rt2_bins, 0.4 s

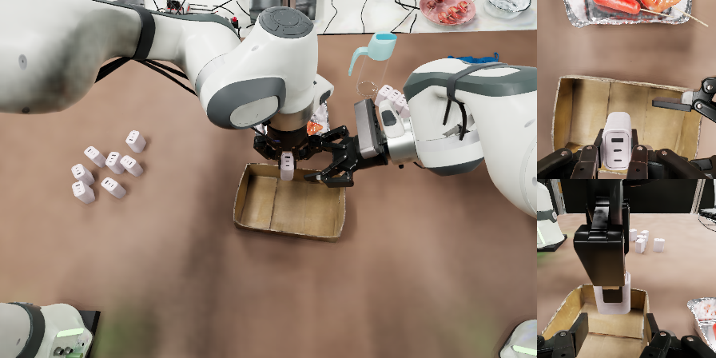R 371 -43 157, 0 90 -44, 100 0 0, 64. L 365 5 173, 0 -1 -100, 0 -100 1, 29. Camera 7 0 782, 46 7 -89, 4 -100 -5

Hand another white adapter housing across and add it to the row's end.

0 128 128 128 128 128 128 70 129 128 127 128 128 128 254
